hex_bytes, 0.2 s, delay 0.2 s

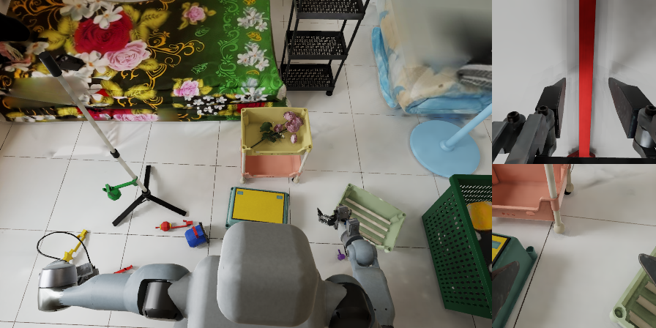R 396 1294 455, -17 57 80, 98 0 20, 101. L -673 1515 153, -1 100 0, 39 0 -92, 39. Camera 1535, 2 89 45, 100 -2 0

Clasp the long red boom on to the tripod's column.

800800800800800800000800800800800800800FFF
